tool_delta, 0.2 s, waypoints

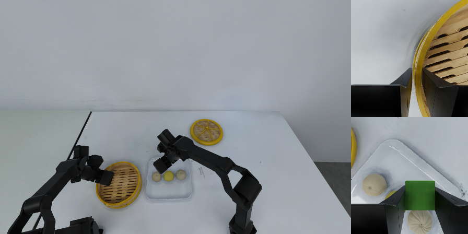R -41 740 392, -25 93 27, 75 0 66, 27. L -390 786 325, 6 96 26, 97 0 -23, 11. Camera 836, -1 73 68, 100 1 0

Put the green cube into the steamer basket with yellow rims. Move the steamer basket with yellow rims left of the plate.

R524404509501500501473 L500492459499500499524
